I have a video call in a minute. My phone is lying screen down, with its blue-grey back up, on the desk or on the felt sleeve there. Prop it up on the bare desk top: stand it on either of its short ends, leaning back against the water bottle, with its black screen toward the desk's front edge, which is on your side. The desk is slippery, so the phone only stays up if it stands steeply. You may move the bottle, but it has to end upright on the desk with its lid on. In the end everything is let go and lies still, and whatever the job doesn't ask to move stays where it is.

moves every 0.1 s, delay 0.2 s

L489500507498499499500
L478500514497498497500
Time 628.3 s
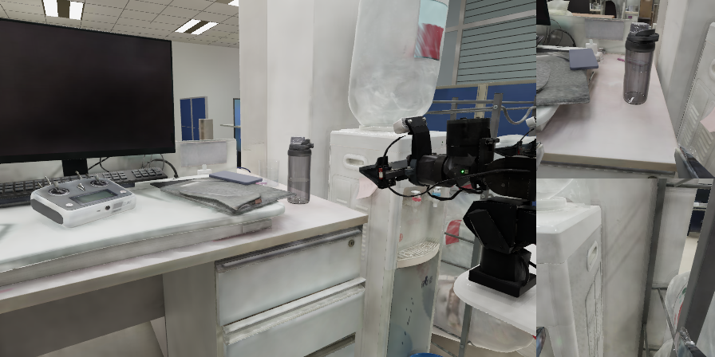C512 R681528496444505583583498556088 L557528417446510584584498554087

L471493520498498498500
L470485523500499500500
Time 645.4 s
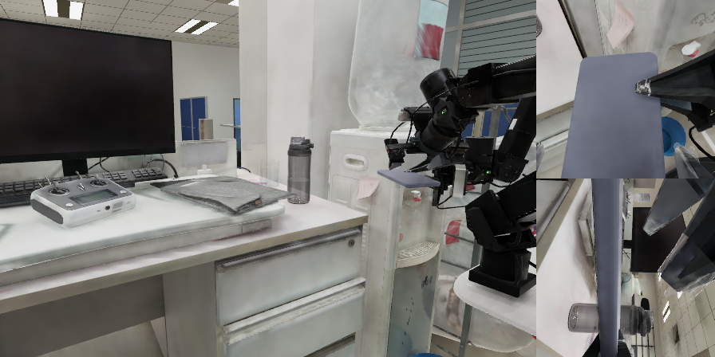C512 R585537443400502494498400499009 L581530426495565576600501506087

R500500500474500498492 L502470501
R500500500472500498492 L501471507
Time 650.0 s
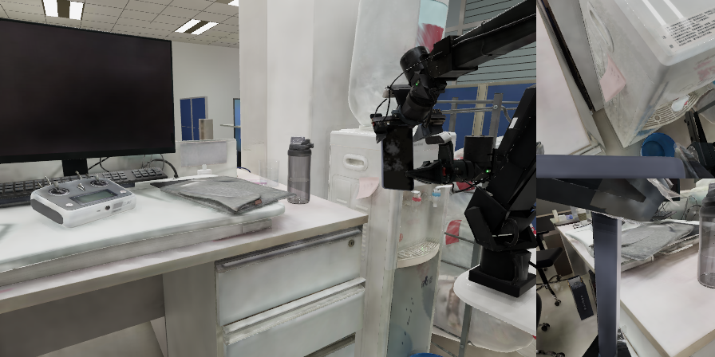C512 R585538442400503495495518598009 L581518450498566576600498504087

L500503499
L500502500
hold
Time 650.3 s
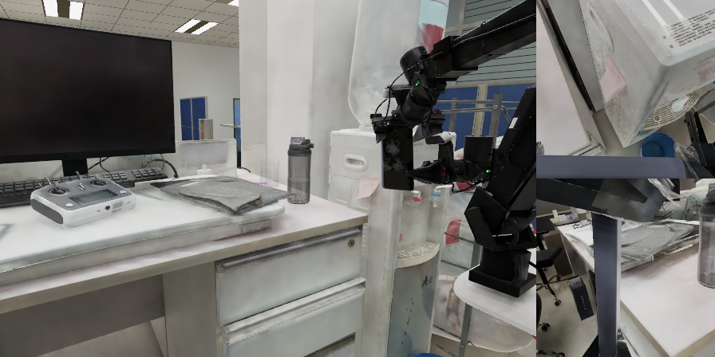C512 R585538442400503495495518598009 L581518450498566575600498504087

hold
hold
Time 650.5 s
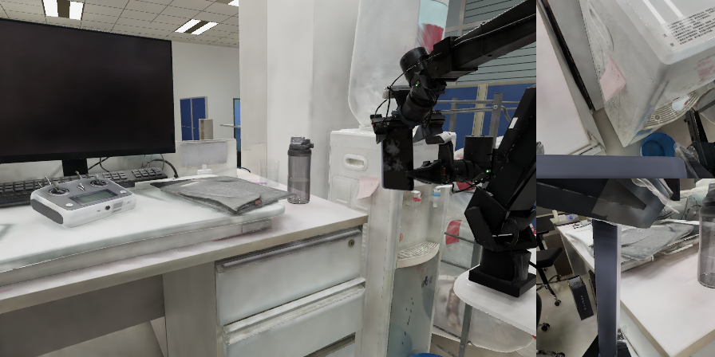C512 R585538442400503495495518598009 L581518450498566575600498504087

hold
L500500500500500500460
L500500500500500500460
L501500500500501499460
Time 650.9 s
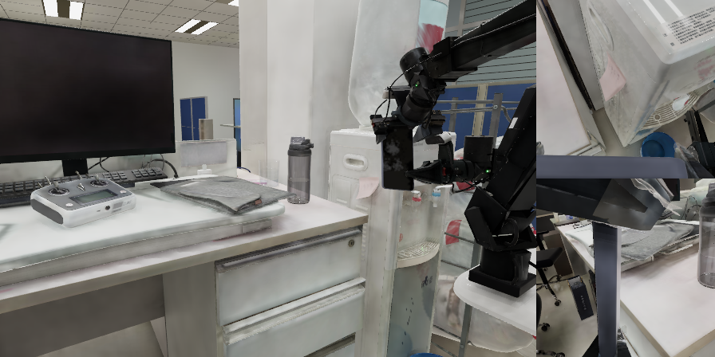C512 R585538442400503495495518598009 L580518450498566575600498504083

L501500500500501499460
L502500500500501499460
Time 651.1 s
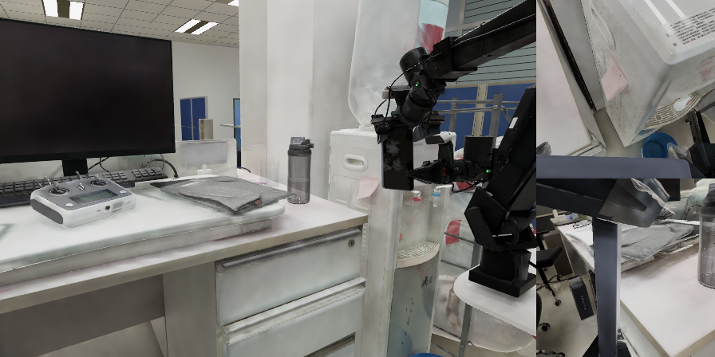C512 R585538442400503495495518598009 L580518450498566575600498505078

L503500500
L502500500
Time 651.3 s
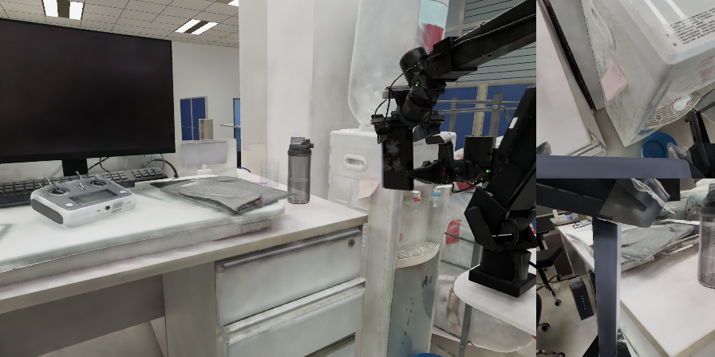C512 R585538442400503495495518598009 L580518450498566575600498505078

hold
hold
L502500500
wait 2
R500500500500500500540
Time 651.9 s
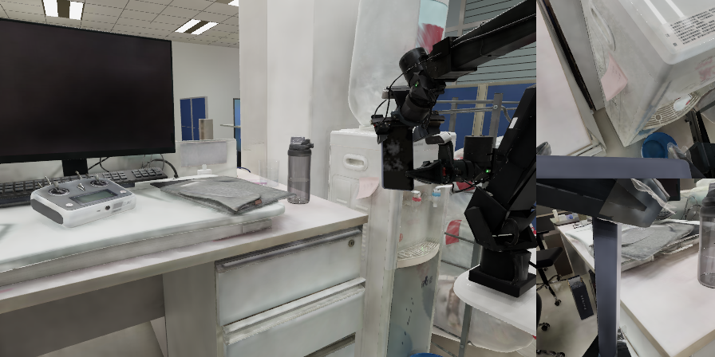C512 R585538442400503495495518598009 L580518450498566575600498504078

R500500500500500500540
R500502500500500500532
